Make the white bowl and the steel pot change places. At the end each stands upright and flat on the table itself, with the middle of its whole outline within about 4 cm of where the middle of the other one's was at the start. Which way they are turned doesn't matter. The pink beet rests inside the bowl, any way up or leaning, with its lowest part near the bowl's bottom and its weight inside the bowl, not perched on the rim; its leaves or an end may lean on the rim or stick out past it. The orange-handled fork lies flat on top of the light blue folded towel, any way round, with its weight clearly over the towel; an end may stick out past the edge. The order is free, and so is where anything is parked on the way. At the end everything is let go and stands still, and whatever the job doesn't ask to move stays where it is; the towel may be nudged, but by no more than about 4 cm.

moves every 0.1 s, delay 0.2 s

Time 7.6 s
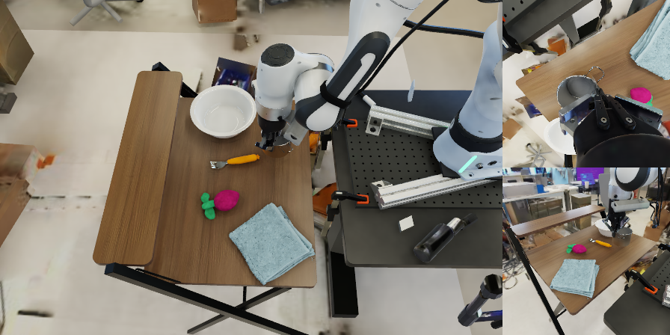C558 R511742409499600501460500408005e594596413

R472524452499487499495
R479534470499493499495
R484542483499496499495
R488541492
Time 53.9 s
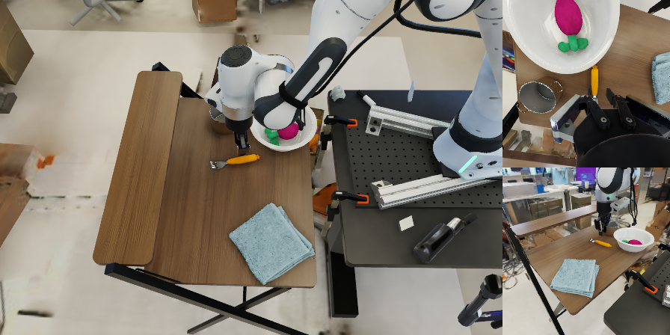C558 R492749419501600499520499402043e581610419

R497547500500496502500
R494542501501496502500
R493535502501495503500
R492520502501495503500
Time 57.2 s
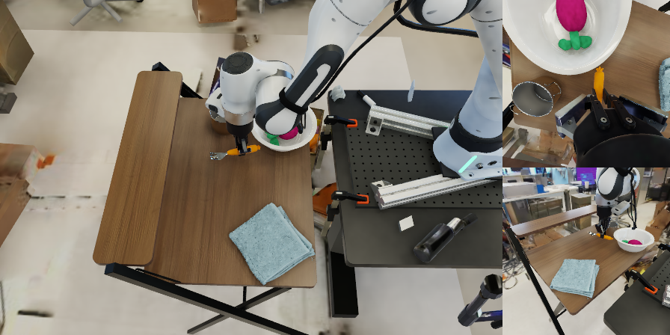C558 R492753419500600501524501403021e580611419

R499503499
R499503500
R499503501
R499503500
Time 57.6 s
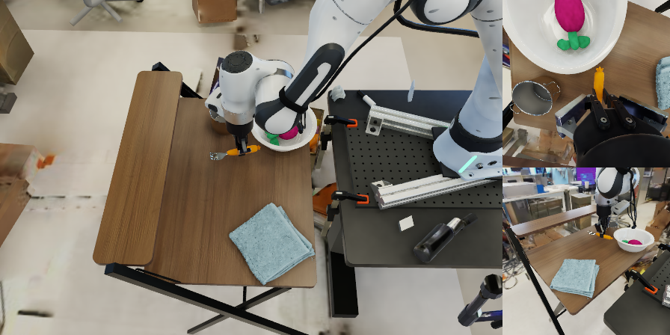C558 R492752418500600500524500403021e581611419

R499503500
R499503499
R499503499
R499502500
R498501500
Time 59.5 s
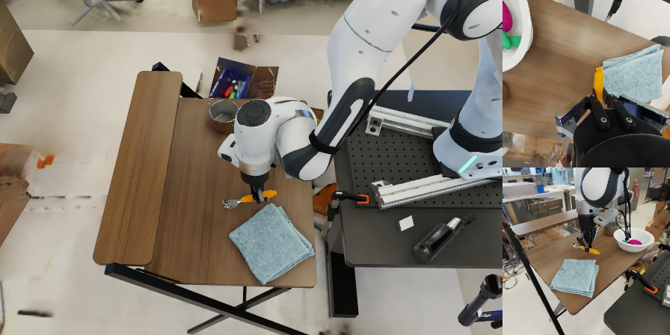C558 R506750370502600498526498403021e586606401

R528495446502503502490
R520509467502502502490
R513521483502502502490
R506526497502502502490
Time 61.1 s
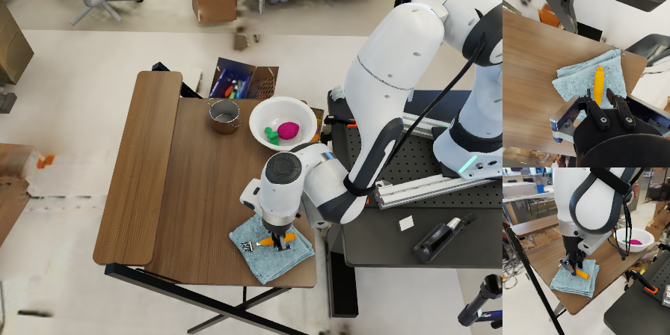C558 R515757352500600500524500403043e586609391

hold
hold
hold
hold
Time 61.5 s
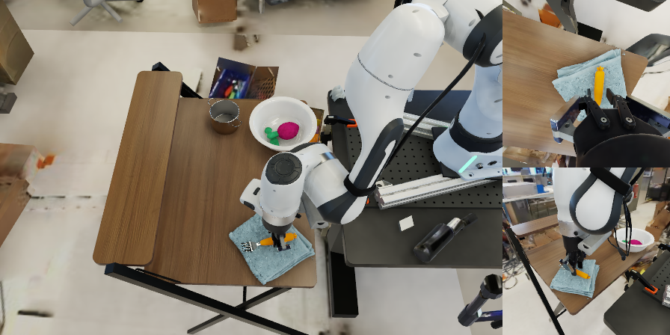C558 R515757352500600500524500403043e586609391

hold
hold
hold
hold
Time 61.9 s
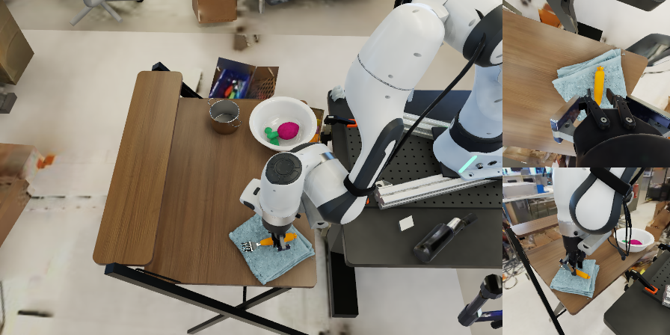C558 R515757352500600500524500403043e586608391

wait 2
R501487500
R501474500
R502451500500500500540
R504431500500500500540
R506425500500500499540
R510427501500500499535
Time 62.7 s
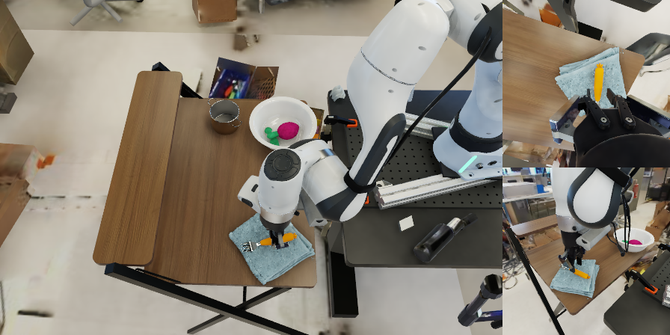C558 R512746352499600501524501403058e591603393

R513443502499500498526
R515458502498500498517
R515477502498500498508
R514490501
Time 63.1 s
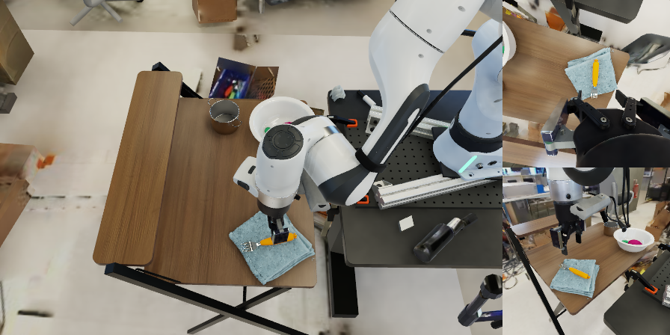C558 R511729352498600501524502403089e598596396

R513497500
R512499499
R511499498
R509497499
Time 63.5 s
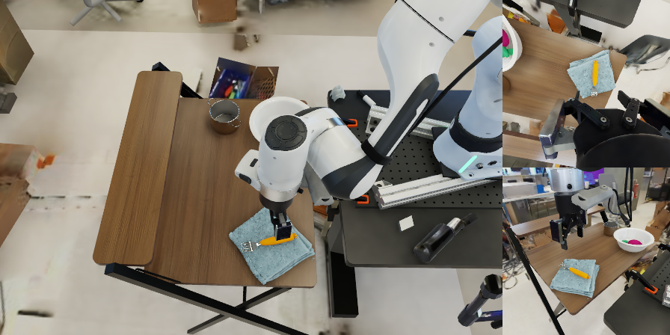C558 R513728352499600501524501403088e600594397

R506496500
R503496500
R501498500
hold
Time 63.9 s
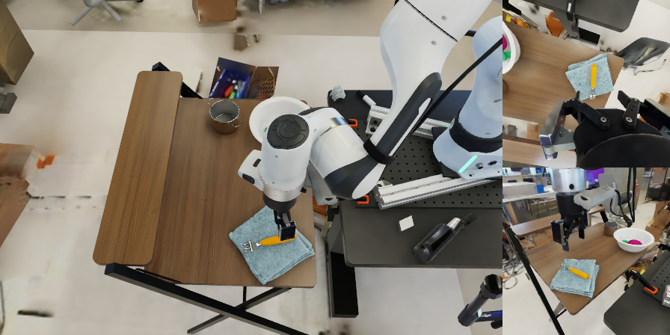C558 R515727352500600500524500403088e601594397

hold
hold
hold
hold
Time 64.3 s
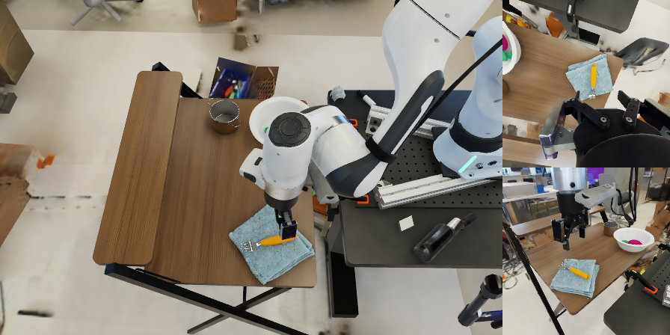C558 R515727352500600500524500403088e601593397

hold
hold
hold
hold
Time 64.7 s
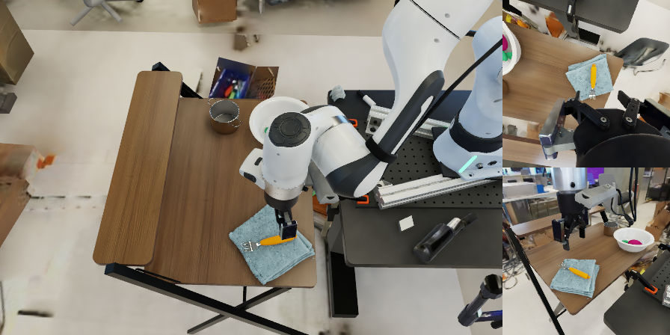C558 R515727352500600500524500403088e601593397

hold
hold
hold
hold
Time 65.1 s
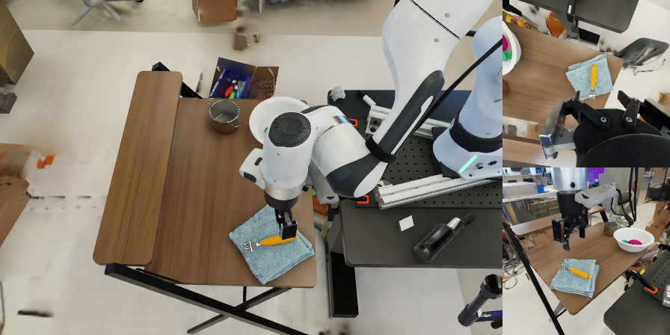C558 R515727352500600500524500403088e601593397

hold
hold
hold
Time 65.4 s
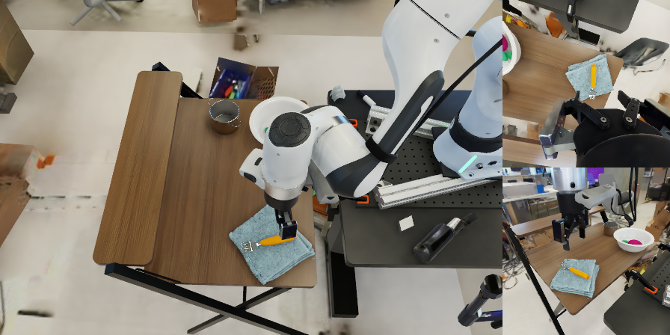C558 R515727352500600500524500403088e601593397

R498500499
R498500499
R498499499
done
